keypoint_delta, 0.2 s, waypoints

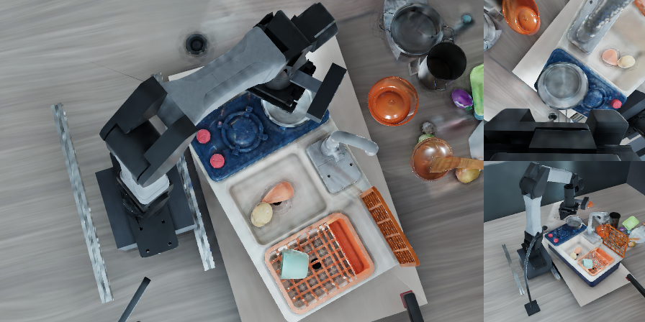R 14 1359 335, 1 100 -5, -47 -4 -88, 36. Camera 1525, 0 99 14, 100 0 0

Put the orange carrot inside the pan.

R494466474522496525522502487
